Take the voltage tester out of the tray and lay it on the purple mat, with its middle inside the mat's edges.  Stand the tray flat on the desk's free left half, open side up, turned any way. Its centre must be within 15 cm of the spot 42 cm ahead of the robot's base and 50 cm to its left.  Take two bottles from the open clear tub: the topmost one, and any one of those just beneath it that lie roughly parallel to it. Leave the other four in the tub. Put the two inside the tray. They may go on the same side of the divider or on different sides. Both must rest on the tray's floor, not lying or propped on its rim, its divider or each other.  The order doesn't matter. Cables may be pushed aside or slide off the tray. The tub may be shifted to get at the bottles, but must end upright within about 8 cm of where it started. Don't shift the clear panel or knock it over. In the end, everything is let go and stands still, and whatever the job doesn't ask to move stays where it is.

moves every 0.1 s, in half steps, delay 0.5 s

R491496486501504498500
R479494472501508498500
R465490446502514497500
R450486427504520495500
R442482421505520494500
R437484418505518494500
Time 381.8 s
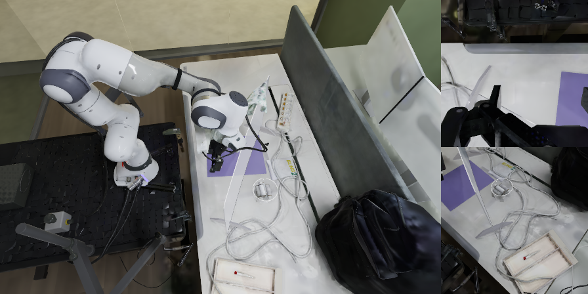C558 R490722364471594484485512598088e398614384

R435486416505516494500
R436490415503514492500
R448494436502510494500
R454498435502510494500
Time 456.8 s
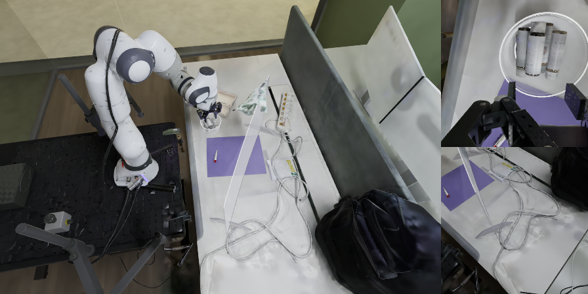C558 R487768459500600501590499544059e426619406

hold
hold
hold
hold
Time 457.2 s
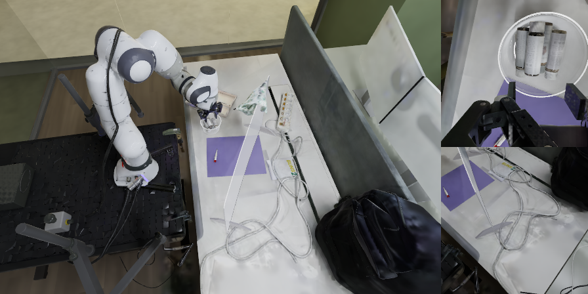C558 R487768459500600500590500543059e427619406

R495510506501502498480
R491522516501504498480
R488540523501506498484
R487552528501506498494
R490556527501506498500
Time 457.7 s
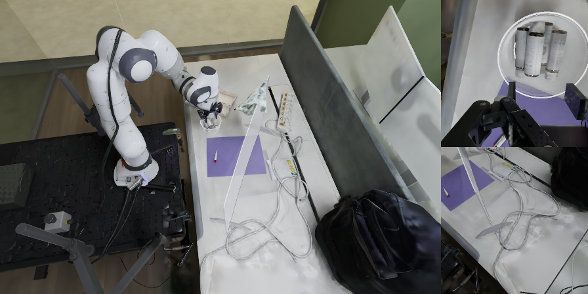C558 R487769459499600500590501543059e427620407

R496548522
R502540517
R506534512
R506528509
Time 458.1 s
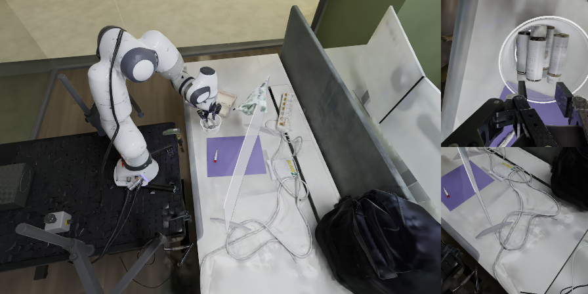C558 R486771461499600499591501542038e428620408

R506526509502504497500
R504520508
R504520508
R502520507
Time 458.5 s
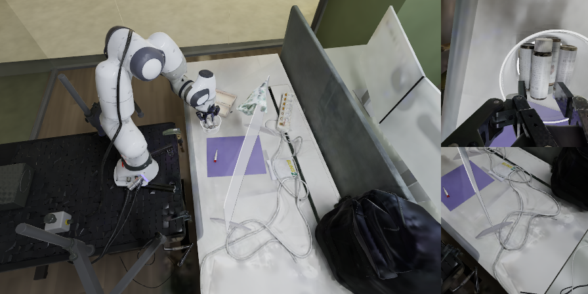C558 R484778463499600499592501540039e432623413

R504522505
R504518505
R504512505
R504508505
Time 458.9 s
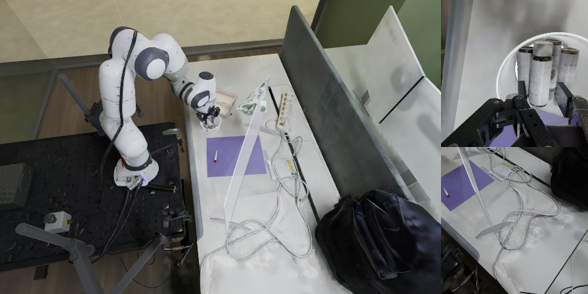C558 R484781464499600499592501539039e434625415

R504504505
R502502504
R503502502
hold
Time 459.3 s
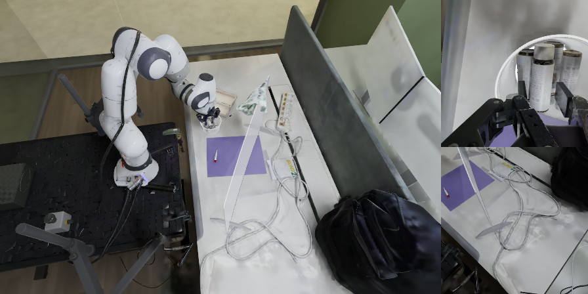C558 R484783464499600499592501539039e436626416

hold
hold
hold
hold
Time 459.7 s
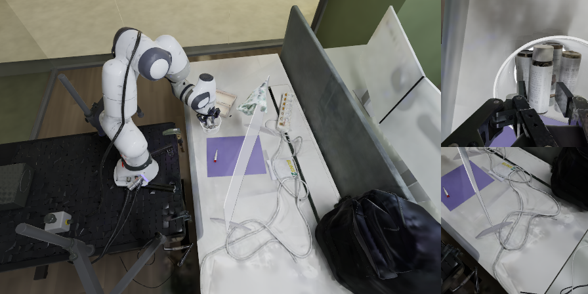C558 R485784464500600499592501539039e436627417

hold
hold
hold
R498498499500500500462
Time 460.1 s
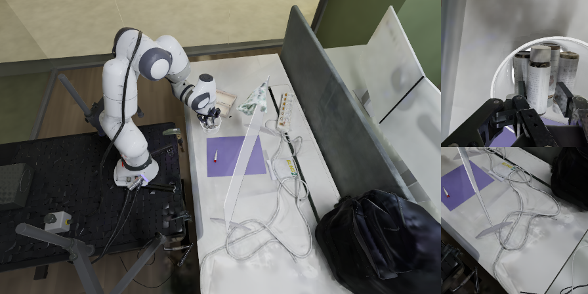C558 R485784465500600500592500539039e437627417

R498498499500500500462
R500498500500500500465
R500498500500500500475
R500498500500500500478
R500498500500500500479
R500498500500500500479
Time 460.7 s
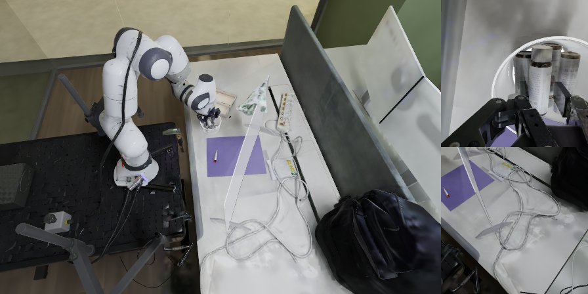C558 R485784465500600500592500539030e437627417

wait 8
R500482500
R500466500
R498446499
R495432496
R496436509499496502490
R498446526499492504490
R503466552499486504490
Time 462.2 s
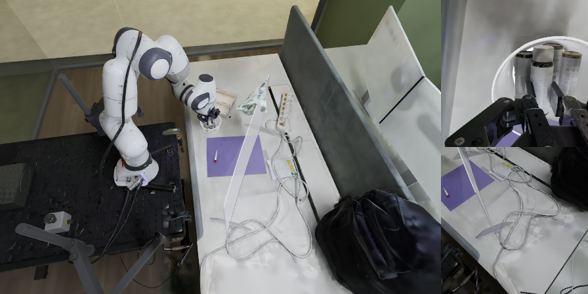C558 R485784465501600500592499539022e436627417

R510484577499480504490
R515496584499478504490
R519512592498474506490
R524524595496474505490
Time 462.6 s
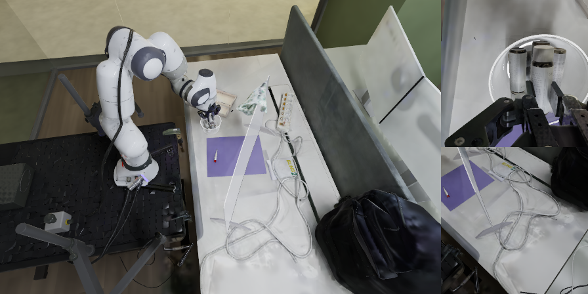C558 R486776466502600501592498539022e432624413

R530532600496472505490
R530544603496470505490
R530554603495470506490
R530560600495470506490
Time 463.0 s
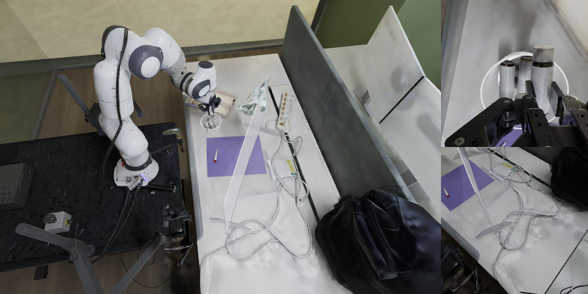C558 R487770475503600502589497545022e430623414

R529572592497472508490
R524578581498474506490
R521576566498478506490
R514574545498484506490
